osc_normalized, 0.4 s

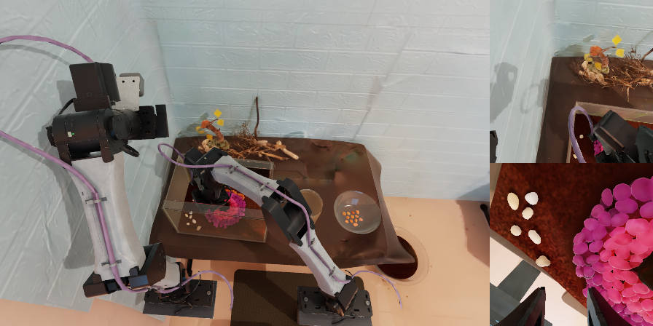R 241 175 88, -24 20 -95, 49 -82 -30, 27. L 301 287 457, 72 7 -69, 11 -99 1, 90. Camera -101 28 914, 55 3 -84, 6 -100 0

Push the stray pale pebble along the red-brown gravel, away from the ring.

[-0.036, 0.039, 0.000, -0.059, 0.084, -0.218, 0.38, 0.000, 0.000, 0.000, 0.000, 0.000, 0.000, -1.00]
